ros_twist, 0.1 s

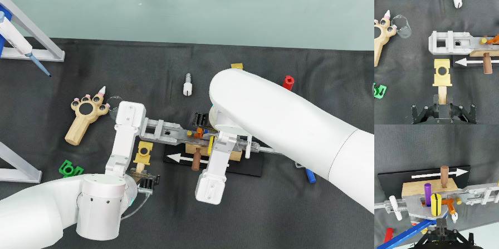R 547 26 130, 29 13 -95, 8 98 16, 0. L 452 167 95, 52 -6 -85, -10 -99 0, 14. Camera 141 45 955, 45 4 -89, 8 -100 0

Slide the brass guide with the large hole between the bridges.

right_twist: {linear: {x: -0.003, y: -0.001, z: -0.004}, angular: {x: 0.00, y: 0.00, z: 0.00}}
right_gripper: {position: 0.000}
left_twist: {linear: {x: 0.007, y: -0.001, z: -0.022}, angular: {x: 0.00, y: 0.00, z: 0.00}}
left_gripper: {position: 0.000}
